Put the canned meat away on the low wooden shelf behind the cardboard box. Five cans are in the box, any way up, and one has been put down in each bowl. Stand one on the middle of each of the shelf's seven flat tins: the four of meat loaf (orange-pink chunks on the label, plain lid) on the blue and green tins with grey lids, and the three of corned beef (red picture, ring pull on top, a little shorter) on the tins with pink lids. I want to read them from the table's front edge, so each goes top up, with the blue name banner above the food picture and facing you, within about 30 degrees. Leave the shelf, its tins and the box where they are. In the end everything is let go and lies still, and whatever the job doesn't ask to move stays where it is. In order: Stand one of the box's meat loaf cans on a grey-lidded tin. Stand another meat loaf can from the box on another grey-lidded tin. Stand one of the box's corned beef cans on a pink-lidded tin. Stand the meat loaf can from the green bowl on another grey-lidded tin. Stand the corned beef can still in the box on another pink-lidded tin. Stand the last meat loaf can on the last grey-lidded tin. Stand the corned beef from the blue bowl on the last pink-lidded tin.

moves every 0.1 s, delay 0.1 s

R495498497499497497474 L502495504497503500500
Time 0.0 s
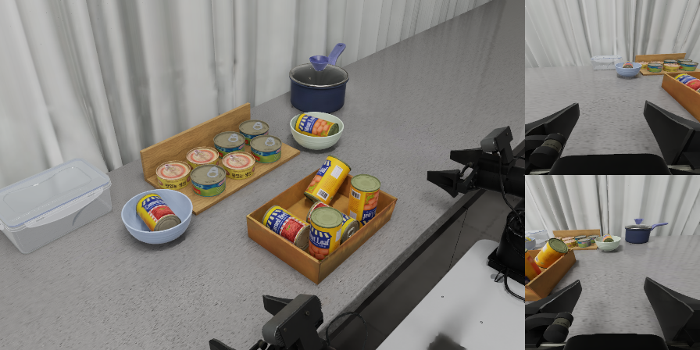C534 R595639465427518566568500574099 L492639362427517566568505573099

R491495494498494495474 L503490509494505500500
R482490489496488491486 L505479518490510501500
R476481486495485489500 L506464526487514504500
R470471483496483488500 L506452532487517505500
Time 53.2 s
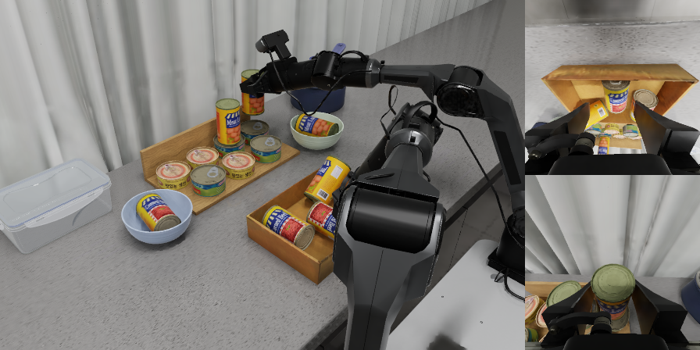C534 R493616517429537560565500576054 L541636422476590536427508432067

hold
hold
R499507501 L498506502498499501500
R500513501500501499490 L496512504497499502500
R499520501 L493520507496498503500
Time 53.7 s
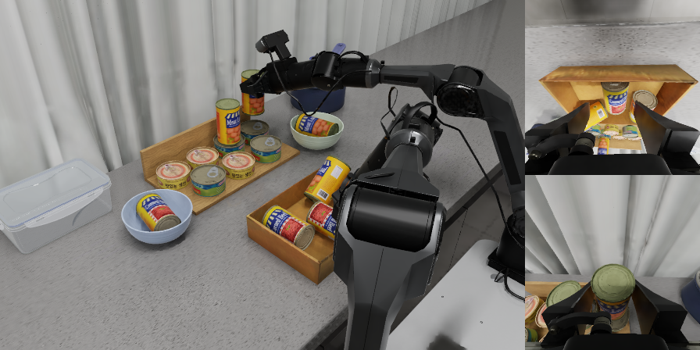C534 R493616517429537560565500576054 L541637422475591534427506431067

R499524501 L491523508496497503500
R498524500500500498490 L490522508496497502500
R498519500 L493514507498497501500
R499518500 L494510506
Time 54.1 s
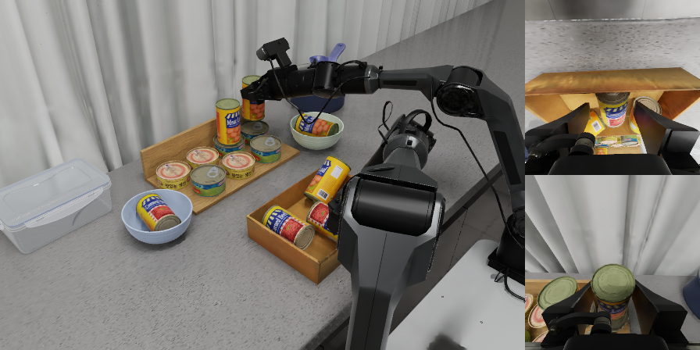C534 R493620517429536561565499576054 L539645423471592527429498430067

R499518500498500497490 L494509506500498500500
R500519500498500497490 L494509506500498500500
R500519500498501497490 L494508505499498500500
R501519501498501497490 L495507504
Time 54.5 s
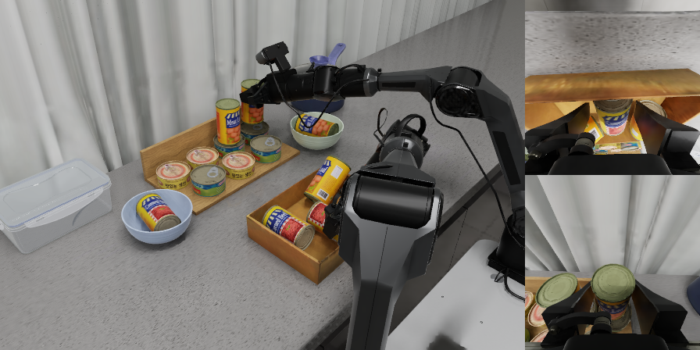C534 R493622517428536560564500577054 L538649424470592525429496429067

R501516502499502497490 L496503503
R501516502499501497490 L496503503500498500500
R502517502499502497490 L495505503
R502517502498502497490 L495505503
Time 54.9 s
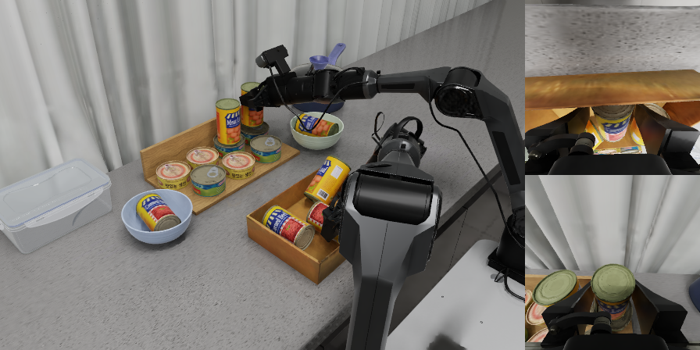C534 R493624516428536559564500577054 L537651425469592523430494429067

R502516503498502497490 L496501503
R502514502499502496490 L497499502
R503512503499502497490 L497498502
R503512503499502496490 L497498501
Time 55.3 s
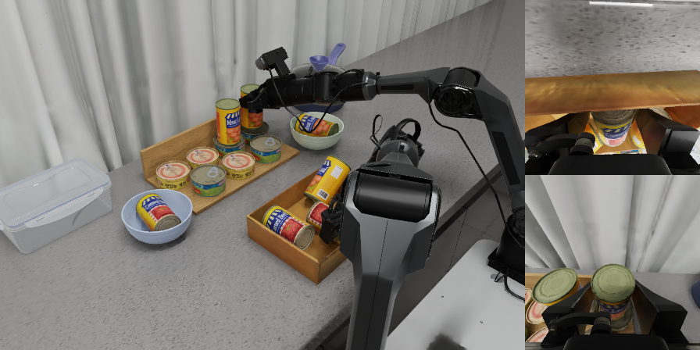C534 R492625516428536559563500578054 L536652425469592523430494429067

R503513503499503497490 L497498501
R503510503499502497490 L498498501
R503508503499503498490 L499498501
R503504502 L499498500
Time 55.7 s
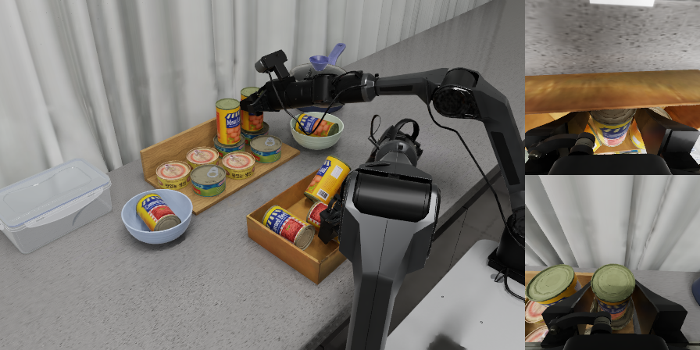C534 R493627516429538559564500577054 L536652425469592523431494428067

R502502501 L500498500
R502502501
R502502501
R502502501
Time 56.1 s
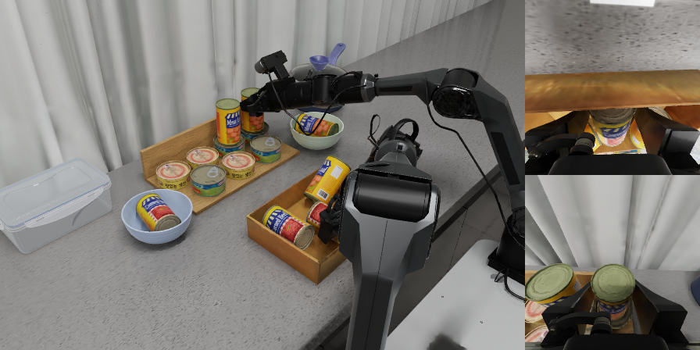C534 R493627516429538560564499577054 L536652425469592523431495428067

R501502501
R501501501
R501502501
R501501501
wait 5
R501501501499500500515 L500500500499500500460
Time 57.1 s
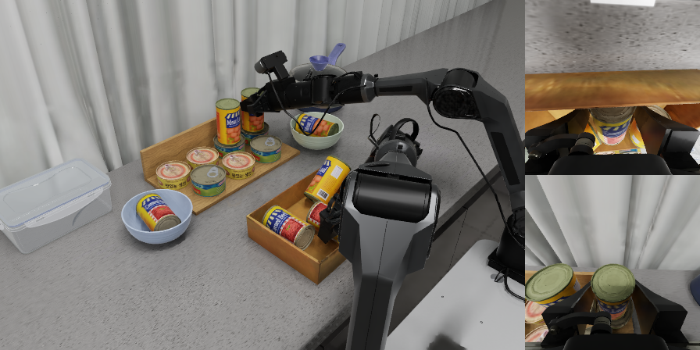C534 R493627516430538560565499576054 L536652425469592523431495428067

R501501501499500500515 L500500500499500500460
R500501501500500500512 L500500501500500500460
L501500501500500500460
R498499499 L501500501500500500460
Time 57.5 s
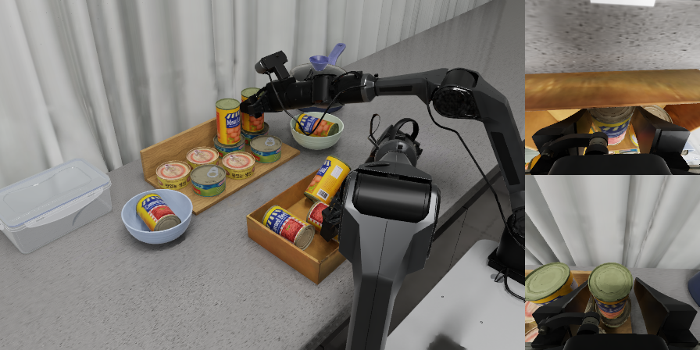C534 R494628517431539561565499576067 L536652425469592523431495428053

R498499499
R498499499
R498500499
R498500498
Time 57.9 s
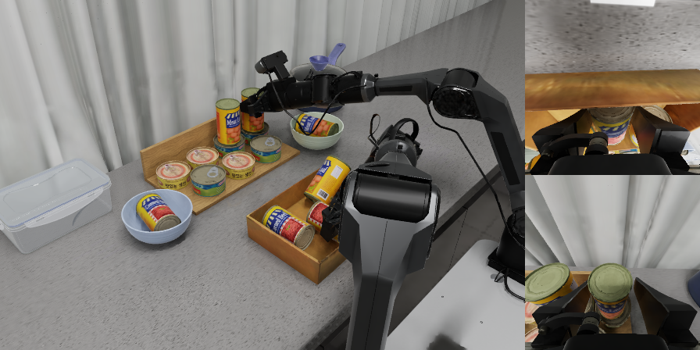C534 R494628517431539561565499576067 L536652425469592523431495428053

R503498495
R507497492499499499500
R515493486 L498490501502501500490
R521488482499500499500 L497481502504502500490
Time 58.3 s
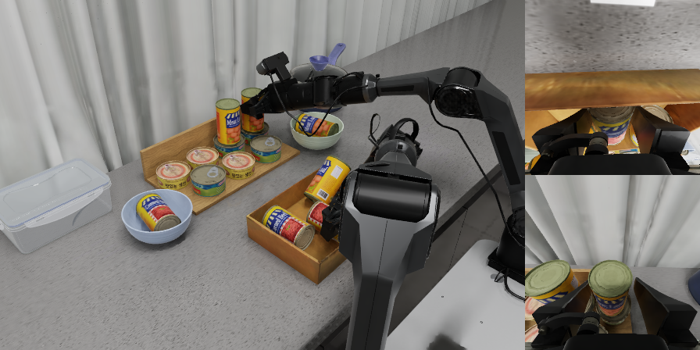C534 R495628516430539560565499576067 L536652426469592523431495428053

R528489479498501497500 L497469504507499497490
R532493477497501495500 L497458505510496495490
R529501483496501492500 L498457509513491491490
R525508490494501490500 L501461512514487488490
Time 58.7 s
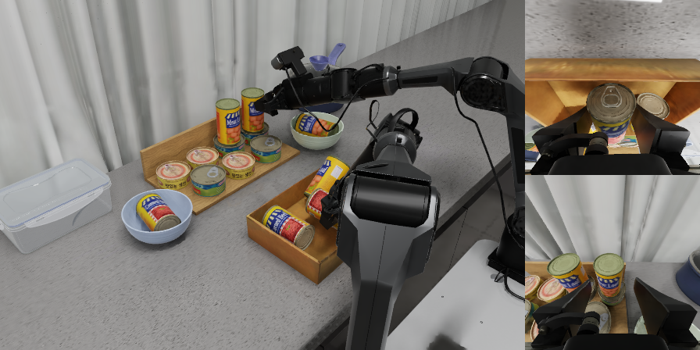C534 R504623510431542559565499576067 L535644428471591529432502427053

R522513495493501489500 L503465516515485485490
R522515498492500488500 L504466517516484484490
R525514501490500486500 L503465518516484483490
R528512502489500484500 L503464520517484483490
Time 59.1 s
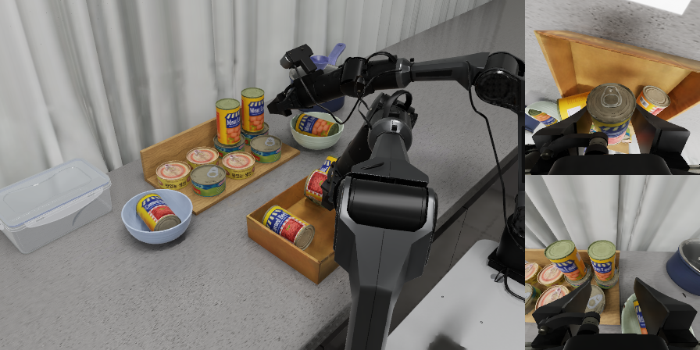C534 R512625508437554556566497575067 L535635432477590536447519418053

R530510503487498483500 L502463522517484482490
R532509503486497484500 L501463523518484482490
R533511503484495484500 L498464524518484481490
R533513502484494484500 L496465526517483481490
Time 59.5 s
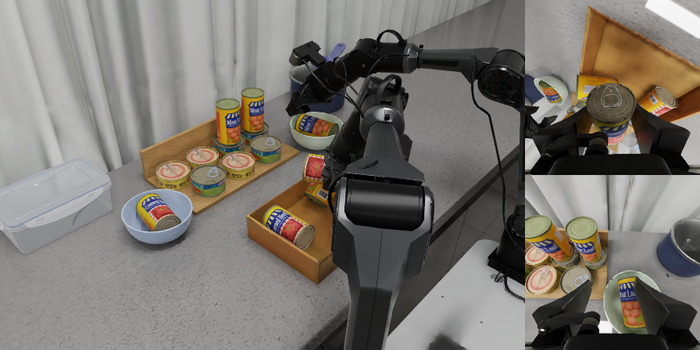C534 R523628510449572547564495576067 L534627437483588544468537413053

R533514500483493485500 L492467527516483481490
R533517498482493485500 L489469529516483481490
R526520497483493487500 L484473529515483480490
R520521496485494489500 L482474531516483480490
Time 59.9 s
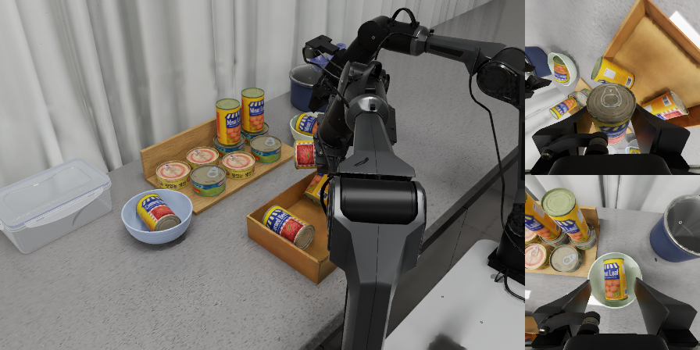C534 R536627512460585533560497580067 L529621444487586550494549413053

R508519495489496493500 L478475532516483480490
R500516493492497496500 L476475533516483480490
R496515493493498498500 L473475533517483481490
R495514493494498499500 L472475533517482481490
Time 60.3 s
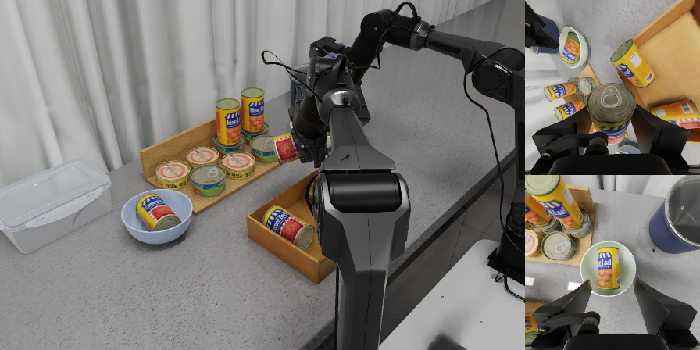C534 R541628512465590526558499582067 L519620451491584553521554418053

R495515494494498499500 L473473533518482481490
R495515494494498499500 L473471533519482481490
R496512495495498499500 L474469533521483481490
R498507497497499500500 L475467532522483481490
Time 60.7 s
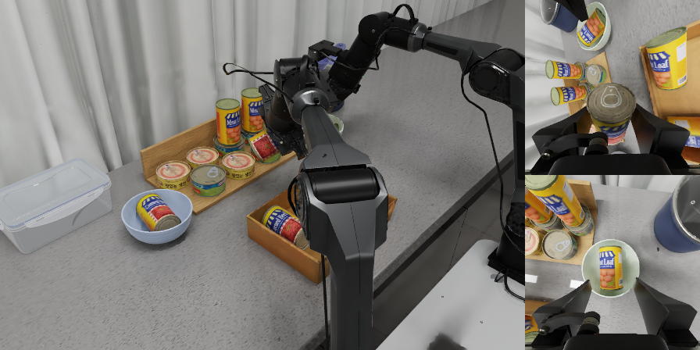C534 R540631511465591523557501582067 L508621459493582557547553430053

R499502498 L476464532523483482490
L476462531523483482490
L476460530524483482490
L476458529524483482490
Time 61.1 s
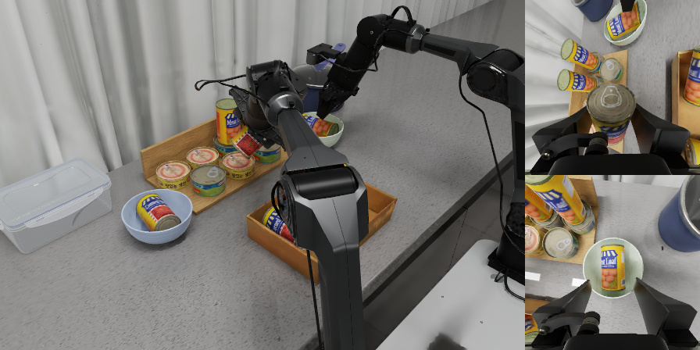C534 R539632511465591521557503582067 L498622467493577564569550447053

L476456528525483482490
L476455528526483482490
L476454527527483483490
L475452526527483483490
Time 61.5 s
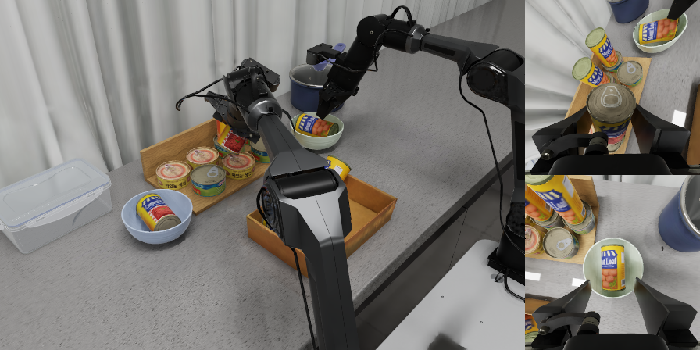C534 R539632511465591521556503582067 L489623474492571570586541468053

L474451524528483484490
L473449522528483484490
L473448520529482485490
L474446518529483486490
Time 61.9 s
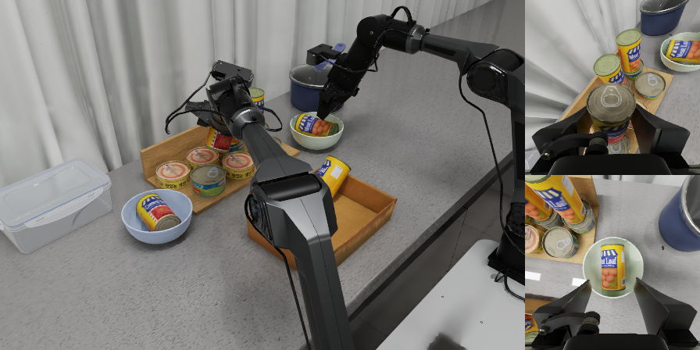C534 R539632511465591521557503582067 L479625480489564576596527491053

L482444514526487490490
L485443512525489493490
L486442511524489494490
L487441510524490494490
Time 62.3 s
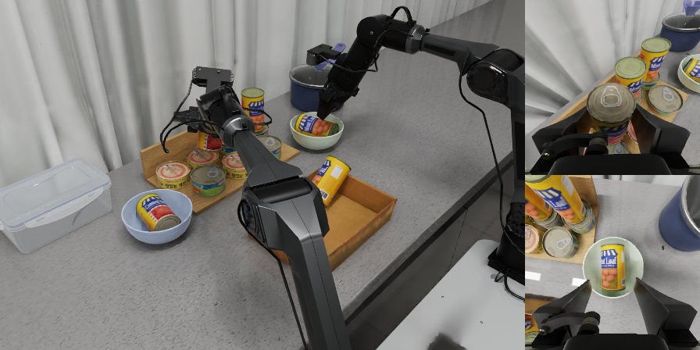C534 R539632511465592520557503582067 L473627483485558580598516508053

L487440508524490495490
L490440506522493498490
L492439506522493499490
L492440506521493499490
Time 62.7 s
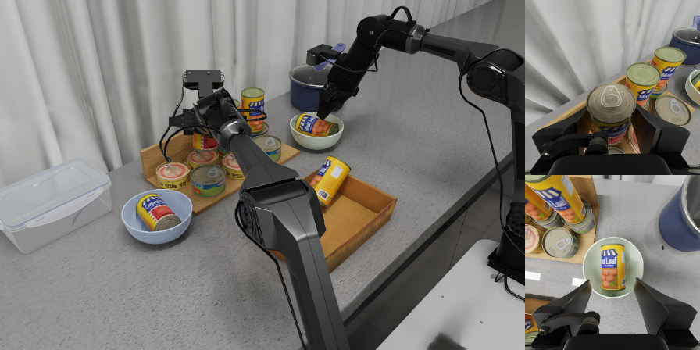C534 R539632511465592520557503582067 L470627485481555581598508517053

L491440506522492498490
L490439506522492498490
L491438504521493500490
L493437503520495502490
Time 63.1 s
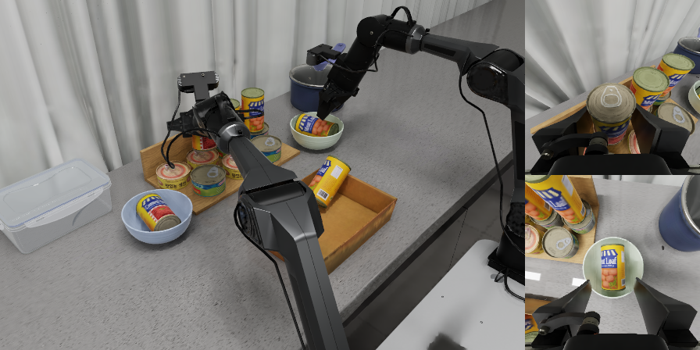C534 R539632511465591521557503582067 L468628487479553582597502524053

L495436502519497504490
L496436501518497505490
L496436501518497505490
L497436501518498505490
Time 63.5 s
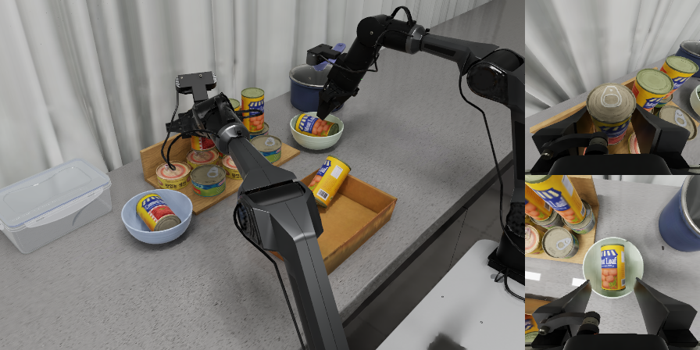C534 R539632511465591521557503582067 L467628487478552583597500525053

L497441501517498504490
L498454501513498503490
L498473501508499502490
L498491501504499501490
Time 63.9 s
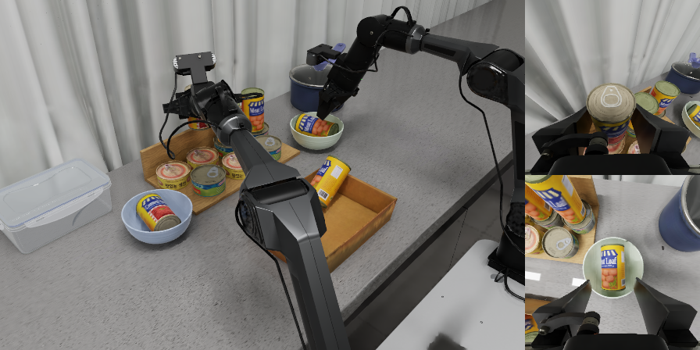C534 R539632511465591521557503582067 L466613488475539588596500527053

L499502501
L499505500
L500505500
L501504500
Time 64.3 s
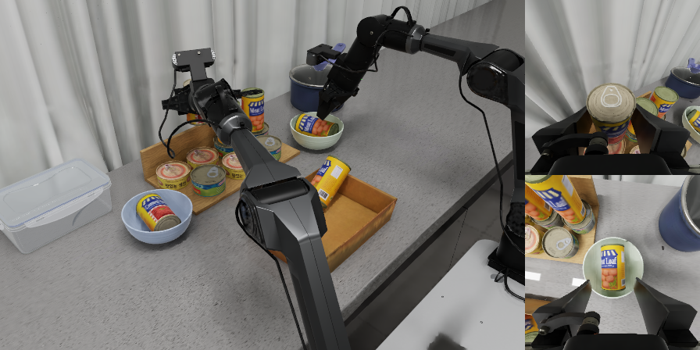C534 R539632511465591521557503582067 L466612488474537589596500528053

hold
hold
hold
hold
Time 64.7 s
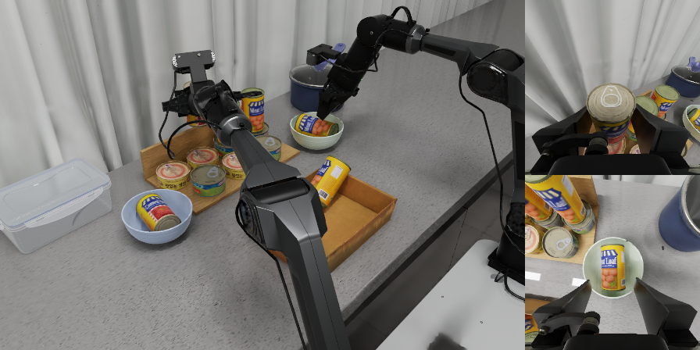C534 R539632511465591521557503582067 L466613488474538589596500528053

hold
hold
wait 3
R498506502499500501500 L501508502499501500490
R496513505497501501500 L502516505499502500490
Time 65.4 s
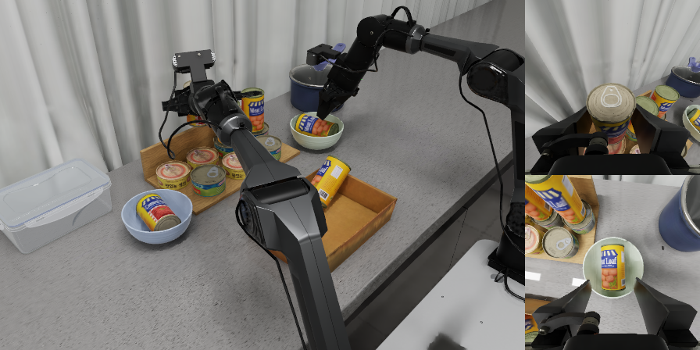C534 R539632511465591521557503582067 L466613488474537589596500528053

R493523507497501501500 L502529506
R490531508496500500500 L502537507499502499490
R490531507497500499500 L501535505
R491529505497500499500 L501530503
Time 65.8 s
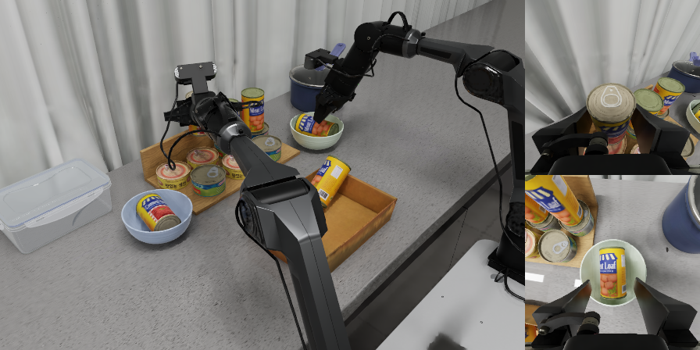C534 R537637512463591519557506582067 L466620489476538589597501526053

R493525504 L499526502499500499490
R493522503 L499523501
R495518502 L499518500
R496514500499499498500 L500517500498499499490
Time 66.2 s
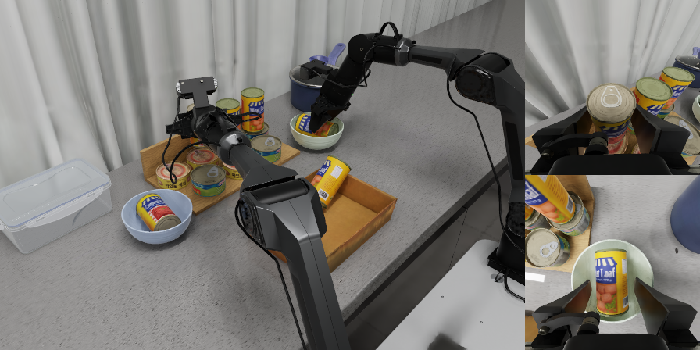C534 R536643514464591518558507581067 L466627489476537590597501526053

R496512499 L500517500
R496511499 L500516499
R496510499 L501517499
R496508499 L501514500
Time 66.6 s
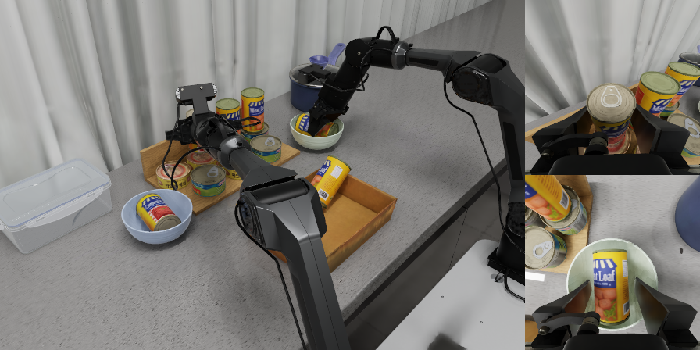C534 R535646514464592517558507581067 L466630489474538589596501527053

R497507499 L502513500498500499490
R498507498 L501513499
R498506498 L501514499
R498506498 L503511500497501499490
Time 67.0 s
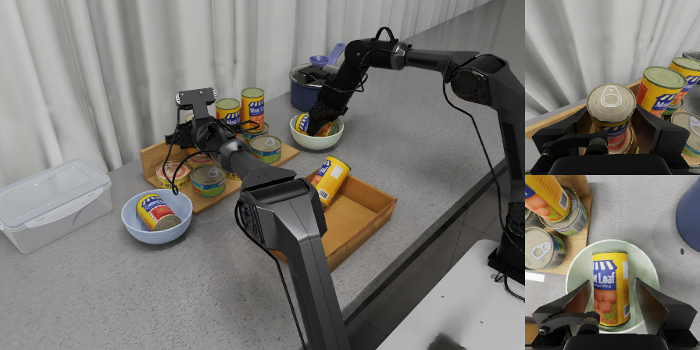C534 R535646514464592518558507581067 L465632488473538589596501528053

R498506498 L503508500
R499505498 L503507500
R499503499 L504506501
L504506501
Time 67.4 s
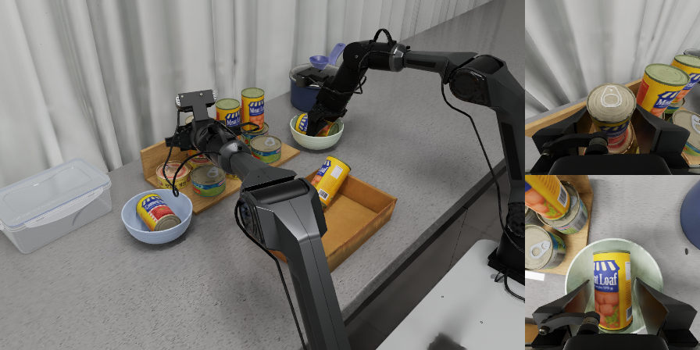C534 R534647514465592517557507582067 L465633488473538588596501529053

L504506501
L504505501
L503504501
L502502501
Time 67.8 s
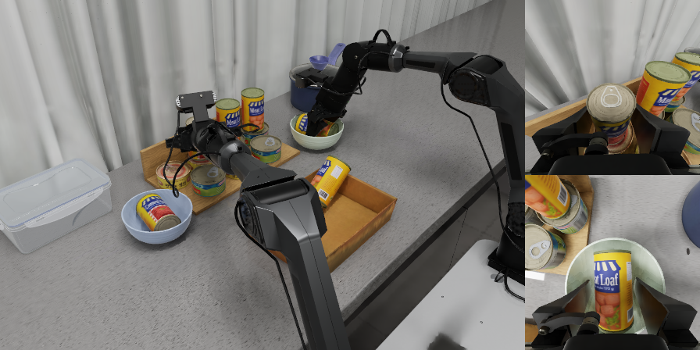C534 R534648514465592517557507582067 L465634488473539588596501528053

L502502501
L502502501
L501502500
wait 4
R500499500500500500460 L501501500500500500515
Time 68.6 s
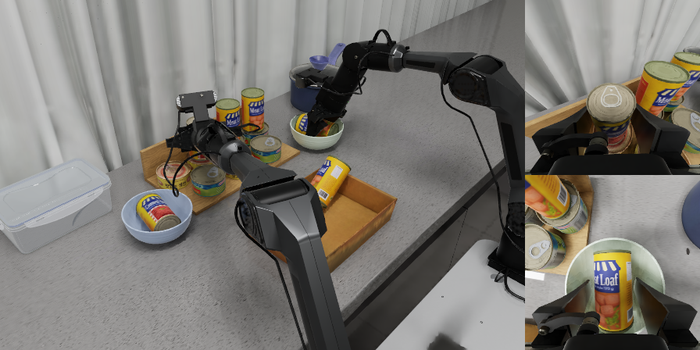C534 R534648514465592517557507582067 L465634488474539588596501528053

R500499500500500500460 L501501500500500500515
R500499500500500500460 L500501500500500499512
R500499500499500500460
R500500500499500500460
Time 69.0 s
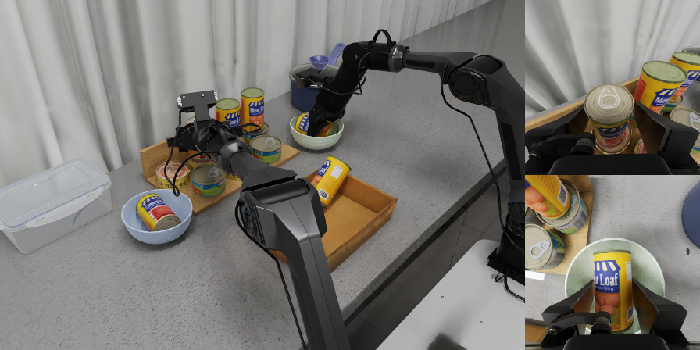C534 R534648514465592517557507582054 L466634488474539588596501527067

R501500500
hold
hold
L501499494
L503497490
